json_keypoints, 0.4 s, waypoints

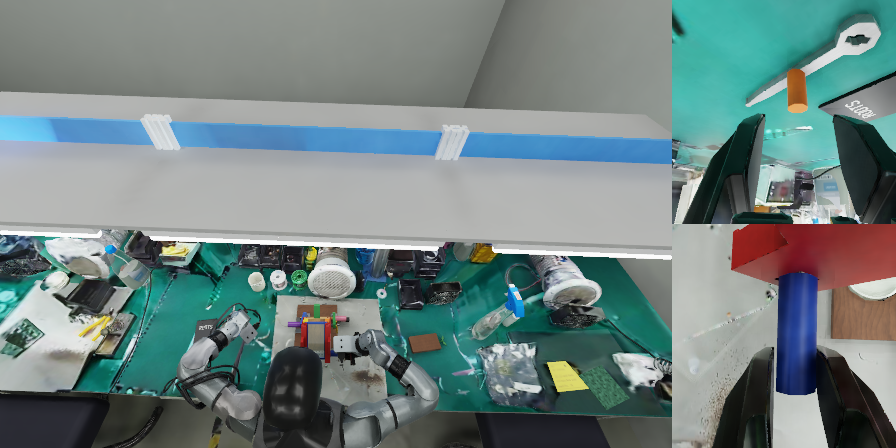R 214 -93 92, -5 52 -85, 99 10 0, 19. L 305 329 62, 26 45 -85, -83 56 4, 39. Camera -48 -66 1090, 64 3 -76, 7 -100 2
{"right": {"points": [220.0, -155.6, 194.5, 194.0, -95.5, 92.1, 233.1, -91.4, 92.1]}, "left": {"points": [273.7, 274.8, 164.5, 281.1, 345.7, 63.5, 329.9, 312.8, 61.2]}}

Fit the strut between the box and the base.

{"right": {"points": [220.0, -155.7, 194.4, 195.5, -95.4, 92.0, 231.5, -91.8, 91.9]}, "left": {"points": [285.8, 295.1, 127.7, 292.5, 366.0, 26.9, 341.2, 333.5, 24.2]}}
